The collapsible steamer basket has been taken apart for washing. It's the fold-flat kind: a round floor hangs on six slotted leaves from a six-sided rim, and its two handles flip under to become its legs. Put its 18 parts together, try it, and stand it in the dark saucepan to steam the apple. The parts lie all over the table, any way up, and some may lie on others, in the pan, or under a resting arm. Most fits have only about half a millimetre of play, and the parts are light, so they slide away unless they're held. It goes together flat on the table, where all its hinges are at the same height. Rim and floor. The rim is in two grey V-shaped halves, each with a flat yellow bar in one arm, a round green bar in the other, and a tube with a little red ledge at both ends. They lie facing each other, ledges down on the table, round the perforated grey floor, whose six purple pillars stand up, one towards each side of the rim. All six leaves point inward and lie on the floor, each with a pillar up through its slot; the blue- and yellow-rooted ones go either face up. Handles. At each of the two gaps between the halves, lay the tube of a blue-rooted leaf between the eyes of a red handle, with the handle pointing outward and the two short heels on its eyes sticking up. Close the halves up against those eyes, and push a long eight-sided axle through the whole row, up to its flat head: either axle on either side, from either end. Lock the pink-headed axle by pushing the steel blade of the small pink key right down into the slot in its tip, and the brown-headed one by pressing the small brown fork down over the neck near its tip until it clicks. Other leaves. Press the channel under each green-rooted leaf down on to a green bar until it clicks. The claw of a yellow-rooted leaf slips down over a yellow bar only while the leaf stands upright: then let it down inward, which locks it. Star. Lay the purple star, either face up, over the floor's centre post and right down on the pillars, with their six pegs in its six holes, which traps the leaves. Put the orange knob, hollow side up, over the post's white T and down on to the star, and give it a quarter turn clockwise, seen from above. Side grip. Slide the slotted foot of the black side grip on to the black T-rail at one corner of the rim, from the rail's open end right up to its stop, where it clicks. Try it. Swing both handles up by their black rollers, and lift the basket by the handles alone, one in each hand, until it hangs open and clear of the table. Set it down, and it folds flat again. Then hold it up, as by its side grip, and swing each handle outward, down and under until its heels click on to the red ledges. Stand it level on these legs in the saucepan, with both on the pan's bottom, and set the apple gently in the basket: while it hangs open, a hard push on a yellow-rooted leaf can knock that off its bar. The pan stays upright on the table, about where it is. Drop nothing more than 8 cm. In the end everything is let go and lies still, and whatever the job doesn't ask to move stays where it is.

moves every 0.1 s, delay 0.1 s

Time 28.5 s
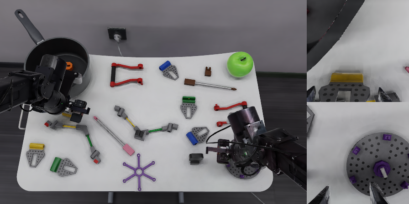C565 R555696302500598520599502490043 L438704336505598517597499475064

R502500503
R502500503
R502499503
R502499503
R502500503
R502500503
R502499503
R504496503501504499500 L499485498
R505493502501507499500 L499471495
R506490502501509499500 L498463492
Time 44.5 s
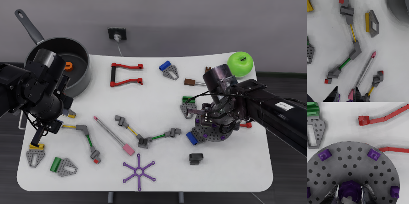C565 R543692324501598517600500491025 L443676318506599514533485593015

R480496514500486500490 L468492482503490498500
R487497508500491500490 L480496489501494499500
R487498507500490500490 L482502487501494499500
R483499510500488499490 L478506481502492499500
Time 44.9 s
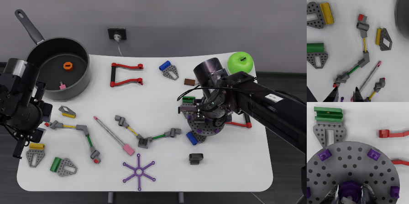C565 R537692328499598517600500505025 L433674312505598518522481596015

R479498513501486499490 L473505477503490498500
R474499513501483500490 L484503488502494499500
R469500514500480500490 L496501498
R467502515500479500490 L501501502
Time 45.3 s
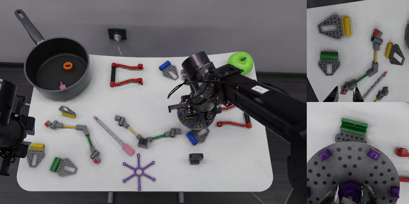C565 R528692334495598517597500525025 L426675306504598522513478597015

R466503513501478500490 L501501502
R466505511501478500490 L500501502
R465506511501478500490 L500501502
R465508510502478500490 L501501502
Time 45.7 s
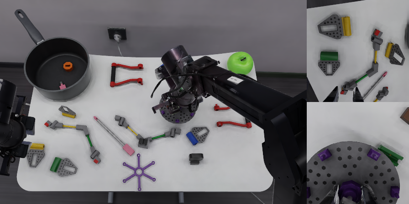C565 R515695338490598516587500550025 L426675306504598521513478597015

R466510508502479500490 L501501502
R477506504501486501490 L501501502
R482508504501489501490 L501501502
R483511504502490501490
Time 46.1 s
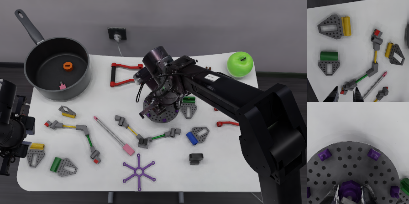C565 R505699340487598514574500567025 L426675306504598522513478597015

R484513504502491500490
R485510503501492501490
R486506503502493501490
R491505503501496501490
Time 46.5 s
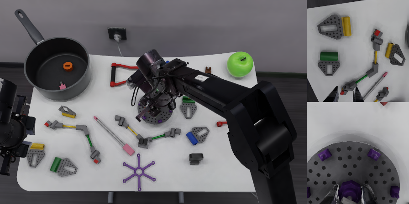C565 R501704340486598514568500574025 L426676306504598521513478597015

R496505503
R497505502
R497505501
R497507500
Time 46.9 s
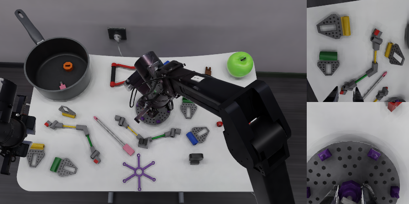C565 R501706341485598514567499575025 L426675306504598521513478597015

R498507500
R498503501
R497500501
R498500500
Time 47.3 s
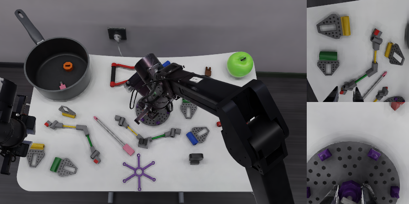C565 R501708341485598514567500575025 L426675306504598521513478597015

R498500500
R498500500501500501514
R498500500501500501513
R498499500500500500511
R498499499
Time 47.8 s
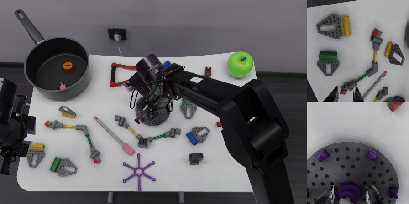C565 R501708341485598515567499574036 L426675306504598521513478597015

R498499498
R498499499
R498499499
hold
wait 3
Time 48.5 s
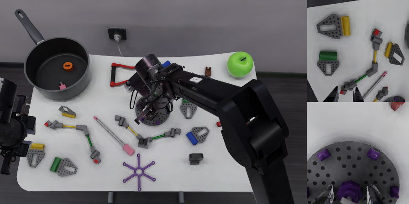C565 R500708341485598514566499575036 L426675306504598521513478597015

hold
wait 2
R502487498
R504475496
R508472498500505500500
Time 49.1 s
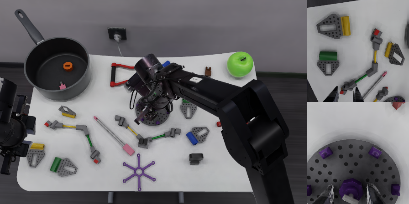C565 R501705340486598513566500575036 L426675306504598521513478597015

R511477502501509501500
R518485502500515500536
R523488503500520499536
R526490504500522499523
